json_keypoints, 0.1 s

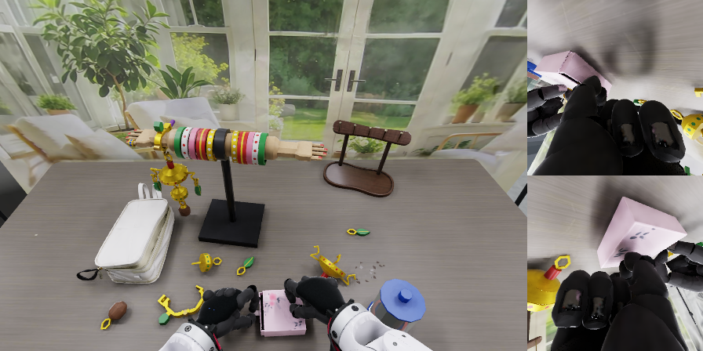R 358 -65 46, 0 70 -71, -100 -1 -1, 0, tips -5 -148 198, 1 -143 187, -10 -117 108, 4 -115 106, 15 -113 96. L 343 3 33, 5 -80 -60, 100 6 1, 0, tips 0 154 190, 1 145 173, -8 129 111, 4 125 96, 20 119 86. Camera 87 -21 690, 73 2 -68, 2 -100 -1
{"right": {"points": [357.4, -149.3, 131.2, 367.5, -64.7, 46.1, 347.5, -64.8, 46.0], "thumb": [-5.2, -147.5, 198.4], "index": [1.0, -143.3, 187.4], "middle": [-9.6, -117.4, 108.1], "ring": [4.3, -115.4, 106.4], "little": [15.1, -112.7, 96.5]}, "left": {"points": [336.3, 99.0, 104.9, 352.7, 3.5, 33.3, 332.8, 2.3, 33.1], "thumb": [-0.1, 153.6, 190.3], "index": [1.4, 145.4, 173.2], "middle": [-8.2, 128.7, 111.0], "ring": [4.3, 125.1, 96.5], "little": [20.3, 118.6, 86.3]}}

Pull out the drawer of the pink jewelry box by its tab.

{"right": {"points": [357.3, -150.3, 129.4, 367.0, -66.1, 43.9, 347.0, -66.1, 43.8], "thumb": [-5.2, -147.4, 198.5], "index": [0.9, -143.4, 187.5], "middle": [-9.7, -117.5, 108.0], "little": [15.1, -112.8, 96.4]}, "left": {"points": [335.2, 113.7, 100.6, 352.3, 19.8, 27.1, 332.3, 18.4, 27.1], "middle": [-8.1, 128.7, 111.0], "little": [20.2, 118.7, 86.2]}}
